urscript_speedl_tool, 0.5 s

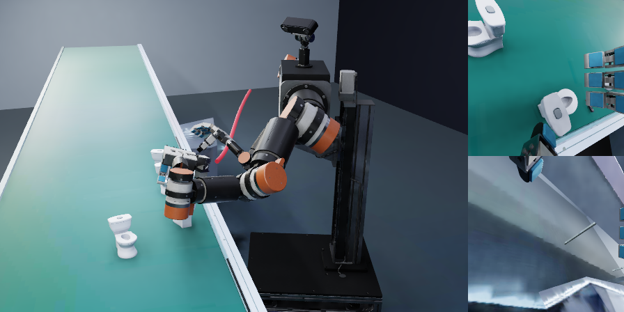R -178 920 2681, -70 71 -10, 9 -4 -99, 141, tips -102 -34 149, -164 -200 127, -135 -219 125, -105 -237 123. L -164 707 1609, -23 97 -6, -58 -9 81, 70, tips -101 55 141, -116 142 143, -87 155 141, -58 168 137. Base. Head 46 40. Camera 840, 0 34 94, 100 0 0

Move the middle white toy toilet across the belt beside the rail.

speedl(in_tool([0.000, 0.000, 0.000, 0.00, 0.00, 0.00]), a=5) # right
rq_move(1) # right
set_thumb([0.000, 0.000, 0.000]) # right
set_index([0.000, 0.000, 0.000]) # right
set_middle([0.000, 0.000, 0.000]) # right
set_ring([0.000, 0.000, 0.000]) # right
speedl(in_tool([0.001, -0.011, 0.045, 0.00, 0.03, -0.04]), a=5) # left
rq_move(129) # left
set_thumb([0.000, 0.000, 0.000]) # left
set_index([0.000, 0.000, 0.000]) # left
set_middle([0.000, 0.000, 0.000]) # left
set_ring([0.000, 0.000, 0.000]) # left
set_base([0.000, 0.000, 0.000])
set_head([0.00, 0.00])
